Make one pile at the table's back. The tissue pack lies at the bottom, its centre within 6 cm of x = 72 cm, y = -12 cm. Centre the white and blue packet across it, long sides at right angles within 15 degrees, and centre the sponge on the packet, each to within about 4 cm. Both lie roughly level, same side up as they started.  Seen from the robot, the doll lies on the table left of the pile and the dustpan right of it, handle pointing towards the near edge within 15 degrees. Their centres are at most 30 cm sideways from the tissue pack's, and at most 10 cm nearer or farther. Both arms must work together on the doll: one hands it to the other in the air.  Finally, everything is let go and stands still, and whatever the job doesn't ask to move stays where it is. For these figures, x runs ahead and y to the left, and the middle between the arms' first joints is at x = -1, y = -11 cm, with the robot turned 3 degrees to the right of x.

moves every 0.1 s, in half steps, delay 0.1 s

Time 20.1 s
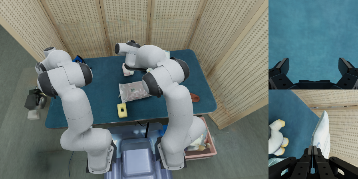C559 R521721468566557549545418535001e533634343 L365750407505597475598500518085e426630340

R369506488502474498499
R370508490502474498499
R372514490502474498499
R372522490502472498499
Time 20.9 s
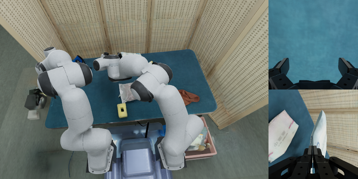C559 R470737461542557570529418549001e519645343 L365750407505597475598500518085e426630340

R486572481
R478562472
R478550472
R486542481
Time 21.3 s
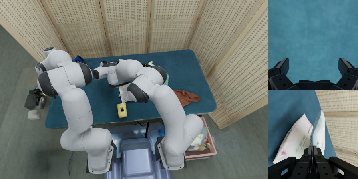C559 R468752457542558570529418550001e515651345 L365750407505597475598500518085e426630340

R493536493
R494534497
R492536495
R492538497
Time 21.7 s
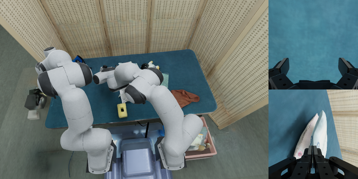C559 R466763453542557570529418549001e511656346 L365750407505597475598500518085e426630340

R492536499
R492532499
R494514499
R496498502
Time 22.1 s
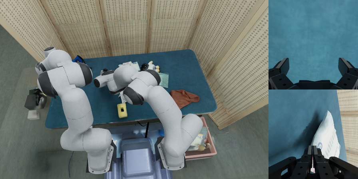C559 R466770453542557571529418549001e509660347 L365750407505597475598500518085e426630340

R498492502
R498492502
R498492502
R498492502
R498494502
hold
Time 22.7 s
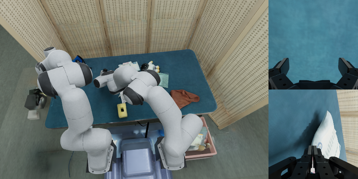C559 R465770453542557571529418549001e509661347 L365750407505597475598500518085e426630340

hold
hold
R500498498500500498521
R500500498500500498521
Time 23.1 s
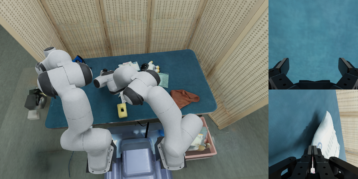C559 R465769453542556571529417548004e509661347 L365750407505597475598500518085e427630340

R498500496500500500518 L529504489
R498500498500500500510 L558506477
R488488479 L598508461
R476478460 L611508454
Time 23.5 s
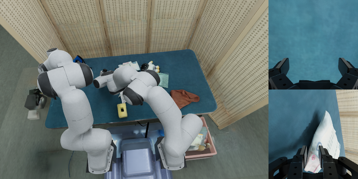C559 R464769452542556571528417548022e509659346 L375752403506597475598499518085e429626335

R488458455499504508538 L619508447
R509450469497508516538 L619510449
R557460493493514530536 L619510449
R584478502490520541527 L619510451
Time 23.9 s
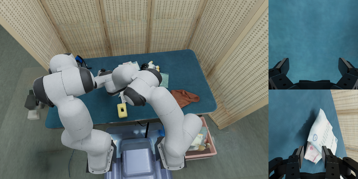C559 R464761445540560569538420547037e512651343 L398753394505597475598499518085e433619324

R608488502488524547519 L619510451
R610484500488526547511 L619510451
R615480498488526545500 L619514449
R617486497486528543500 L619516451
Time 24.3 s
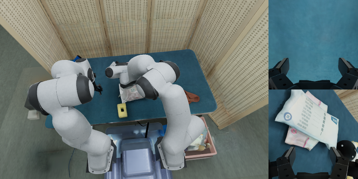C559 R489756447528578557573445540060e531636343 L426756382505597475598499518085e436615312

R619488499484530543500 L619516451
R616484503482532541500 L621516453
R610484500480532538500 L621520451
R605484497480532538500 L621524451
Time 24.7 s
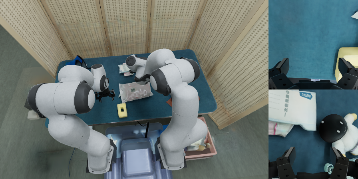C559 R515753447515590542594474523060e547628341 L451759372505597475598500518085e439613308

R589486498481530534500 L611528454
R576488499481528530500 L602530459
R544494500484520523500 L573528472
R528494501488514517500 L554524481
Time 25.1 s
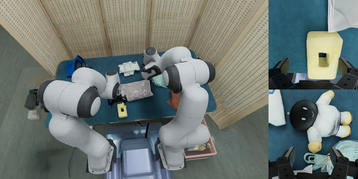C559 R532750447502596529600497504060e558626340 L472765364504597475598500517085e444614308

R508496499493506507500 L521512492
L504504498
R494498499
hold
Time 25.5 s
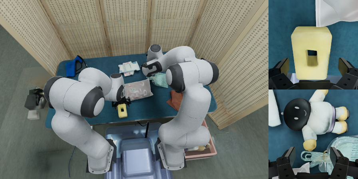C559 R533750447500597526600500502060e560625340 L474767363505597475598500518085e447614310

hold
hold
L498516496
L497532492502502500500
L497538492
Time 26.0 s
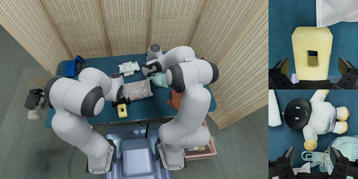C559 R533750447500597526600500502060e560625340 L474769362505597476598500517085e448615311

L501530494
L502518496
L502520496
L502514496
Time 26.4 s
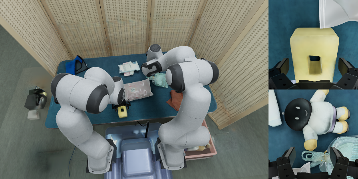C559 R533750447500597526600500502060e560625340 L474774361504597476599500517085e451617315

L502506498
L502500500500500500460
L502500500498500500460
L500502500498500500460
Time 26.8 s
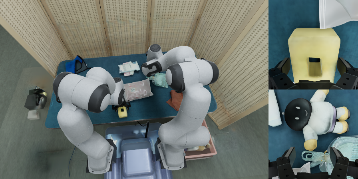C559 R533750447500597526600500502060e560625340 L474775361504597476599500517077e452617316

L502502502500500500460
L500502500500500500460
L500502498500500500460
L500502500500500500460
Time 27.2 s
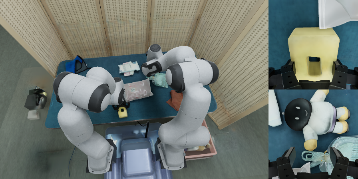C559 R533750447500597526600500502060e560625340 L474775361504597476599500517054e452617316

L500500500500500500460
hold
L515484487
L530470475
L528444484500496500490
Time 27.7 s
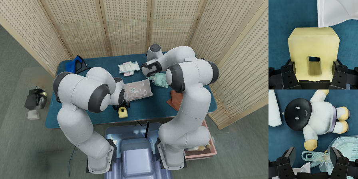C559 R533750447500597526600500502060e560625340 L477773359505597476599500517054e450616313

L509430509500490502490
L497416550500476502490
L500410570498466502490
L508418593498462500490
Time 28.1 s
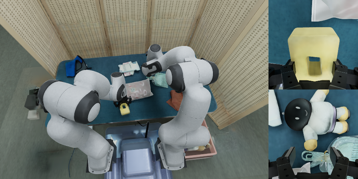C559 R533750447500597526600500502060e560625340 L479757367509597478594499533054e444613305

L507428603498458500490
L507444617500456502490
L511454620498456502490
L513466626498456500490
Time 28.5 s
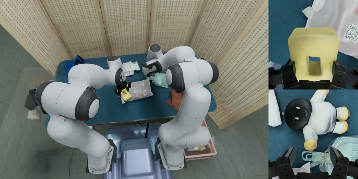C559 R533750447500597526600500502060e560625340 L480744390515597482578500562054e444614309

L511472627498456500490
L508482629498456500490
L512488632498456500490
L514498634498456500490
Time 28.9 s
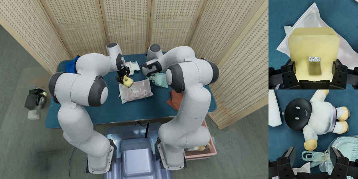C559 R533750447500597526600500502060e560625340 L482740414520597487557499582054e449619321

L510504631498456502490
L510512629498456500490
L510520631500454500490
L511534627500454500490
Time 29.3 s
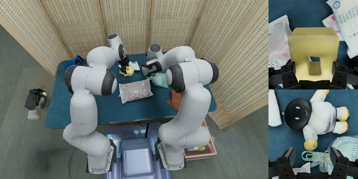C559 R533750447500597526600500502060e560625340 L485743445524597495522500598054e455632340

L511542625500454502490
L510552607498456500490
L507558595500458500490
L505554559500474500490
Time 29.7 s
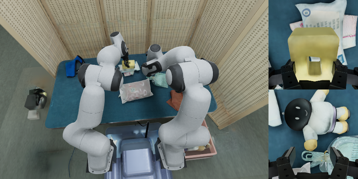C559 R533750447500597526600500502060e560625340 L486755467525597502488501599054e459648354

L503546534500486502490
L503532510500494500490
L499522506
L500510502
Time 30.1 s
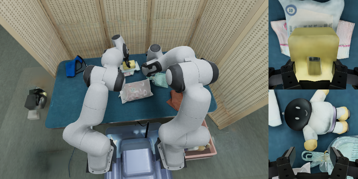C559 R533750447500597526600500502060e560625340 L487763471524597504482500598054e461657358

hold
hold
hold
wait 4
R500518500 L500498498498500502530
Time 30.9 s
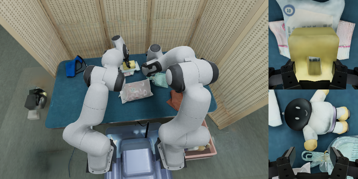C559 R533750447500597526600500502060e560626341 L487764471525597505482500598054e461657359

R500534500 L500498498500500502530
R500540502 L498496500500500500530
R502532502 L498496500500500500523
R502512502 L490472497500500500514
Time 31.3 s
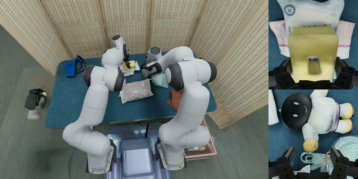C559 R533757447499597525600501502060e560628344 L487763471524597504482500598079e460656358

L484448497500500500506
L453444492
L427460489
L395482486
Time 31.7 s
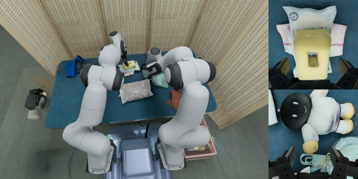C559 R533757447499597526600500502060e560629344 L478753471524597505482500598085e457651356

L385484486
L381484485
L383488487
L385492488
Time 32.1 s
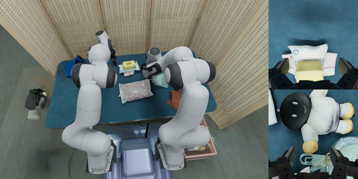C559 R533757447499597526600500502060e560629344 L453750468524597504482500598085e449646355

L385492488
L385490488
L385492488
L393494488
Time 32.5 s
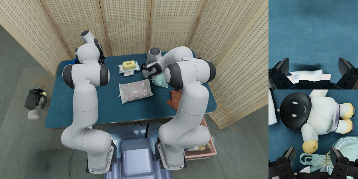C559 R533757447500597526600500502060e560629344 L427749466524597504482500598085e440644355

L402492491
L430494496
L452496498
L482500500
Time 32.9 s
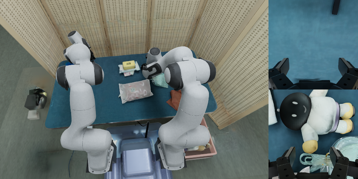C559 R533757447500597526600500502060e560629344 L411747464524597504482500598085e434645355

L496500502
L504502502
hold
hold
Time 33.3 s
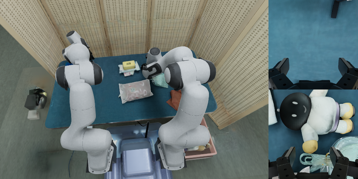C559 R533757447500597526600500502060e560629344 L410748464524597504482500598085e433645355

hold
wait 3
R493512509
R488524519500500496500
R488536521
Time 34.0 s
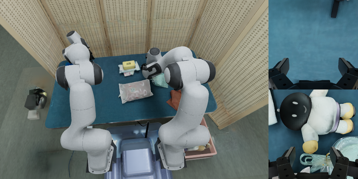C559 R532758448500597526600500502060e559629345 L410748464524597504482500598085e433645355

R496538518
R503530510
R503524510
R497514508
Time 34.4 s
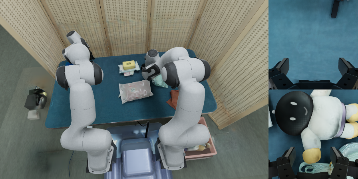C559 R532765450501597526600498502060e558634350 L410748464524597504482500598085e433645355

R497504506
R500500504502500502460
R500502502500500502460
R500504500500500500460
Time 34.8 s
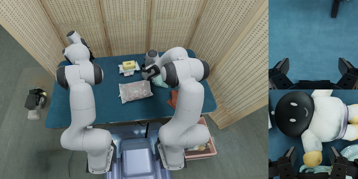C559 R532766451501597526600498502048e557635351 L410748464524597504482500598085e433645355

R498502500500500500460
R496502502500500500460
R500502502500500500469
R502502502500500500477
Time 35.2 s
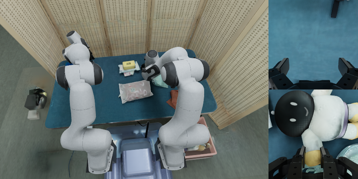C559 R531766451501597526600498502023e558634351 L410748464524597504482500598085e433645355

R500502502500500500477
R500500502500500500477
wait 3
R496472498500498500490 L505490494500512500500
R494442497500496500490 L511482487500526502500
R477406492500484502490 L520470476500540504500
R461396484498470502490 L527468468500546504500
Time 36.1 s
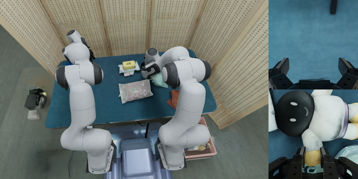C559 R529756452500596527600498507023e558631346 L412744462523597500500500600085e434644354

R434400478498460504490 L534470461498550502500
R422404477498454502490 L532472459498552500500
R402418473498448502490 L534474461498552498500
R396432470498446502490 L532474461498552498500
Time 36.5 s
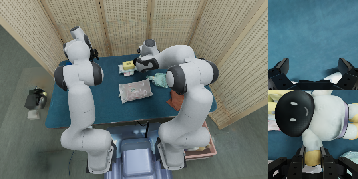C559 R513736447491597524591498541023e559624338 L420738454522597491538500593085e435639350

R388454470498444504490 L529480465498550498500
R390466472498444502490 L525482470498544498500
R388484472498444502490 L516488479498532498500
R386496474498444502490 L509492485500524498500
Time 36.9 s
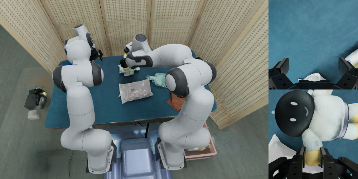C559 R492729442482597519570499571023e557623336 L425735449520597483563501578085e436636348

R390516474498444502490 L503496494500512498500
R394526476500444500490 L500498496
R407542482500448500490
R421550485500454500490
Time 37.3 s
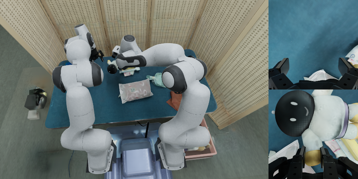C559 R467734435476597508530500595023e554630346 L425734447520596481569500573085e436635347

R449544491500466500490
R464534495500476500490
R484512497500486500490
R494500499
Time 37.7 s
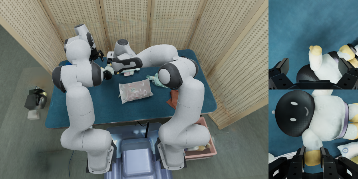C559 R459742433475597503512500599023e551637352 L425734447520596481569500572085e436635347

R502494502
hold
hold
hold
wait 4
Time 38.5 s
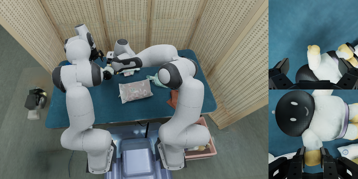C559 R459742434474597503511500599023e551637353 L425734447519596482569500572085e436636347

L504500502497500510475
L510500505492502519475
L514522503495502514478
L510544497498500504488
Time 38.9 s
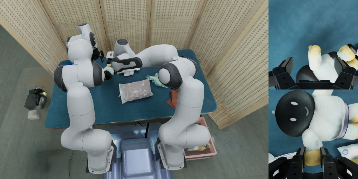C559 R459742434474597503511500599023e551637353 L427734448512597479569507572067e438636348

L493554487
L499542490
L508526497
L508524497
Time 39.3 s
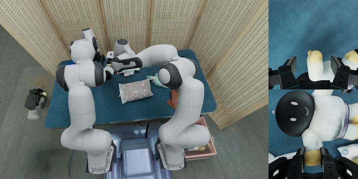C559 R459742434474597503511500599023e551637353 L428744446511597478569508572060e439638349

L500516498
L500504500
L502498502500500500460
L502500500500500500460
